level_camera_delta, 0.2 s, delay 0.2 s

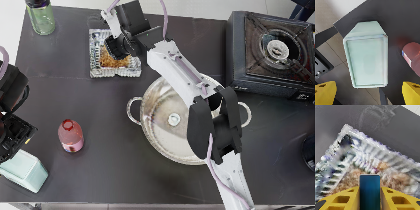R -8 804 558, -35 79 51, 81 -3 59, 20. L -202 674 181, 0 100 -1, 50 0 87, 72. Camera 861, 13 90 41, 99 -14 0

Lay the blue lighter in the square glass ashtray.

R490483506504497503494 L500500500500500500501
